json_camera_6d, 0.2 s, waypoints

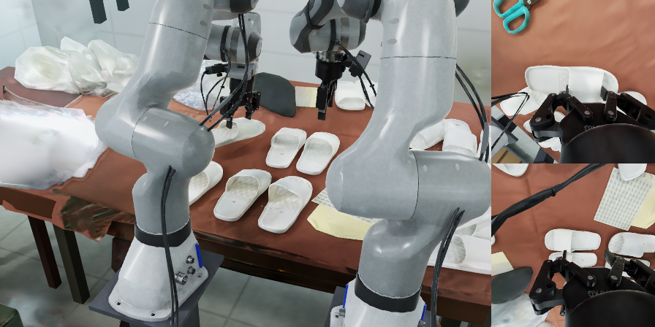R 229 -145 1423, 0 85 53, -36 49 -79, 88. L -22 -123 1550, -8 89 45, 77 -23 59, 71. Camera 792, -1 -85 -53
{"right": {"position": [0.229, -0.145, 1.423], "rotation": [0.932, 0.189, -0.309, -0.362, 0.492, -0.792], "gripper": 0.088}, "left": {"position": [-0.022, -0.123, 1.550], "rotation": [-0.628, -0.398, 0.669, 0.774, -0.230, 0.590], "gripper": 0.071}}

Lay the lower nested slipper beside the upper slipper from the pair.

{"right": {"position": [0.229, -0.145, 1.423], "rotation": [0.932, 0.189, -0.309, -0.362, 0.492, -0.792], "gripper": 0.088}, "left": {"position": [-0.045, -0.129, 1.524], "rotation": [-0.675, -0.385, 0.629, 0.733, -0.250, 0.633], "gripper": 0.031}}
